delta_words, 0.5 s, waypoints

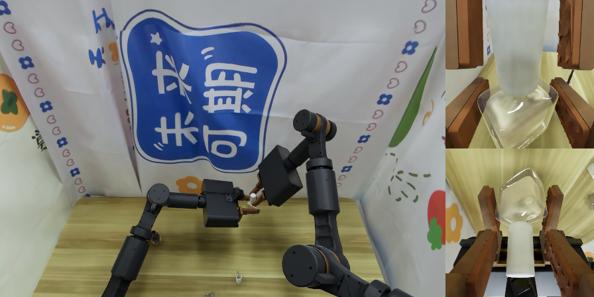R 76 696 548, -57 82 -6, 10 0 -99, 29. L 73 729 548, 96 26 11, 12 0 -99, 37. Camera 887, -2 68 74, 100 2 0

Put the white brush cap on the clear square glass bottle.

R left 4 up 6 tipaway 5 ccw 3 tipright 35 close 1 L right 0 close 37
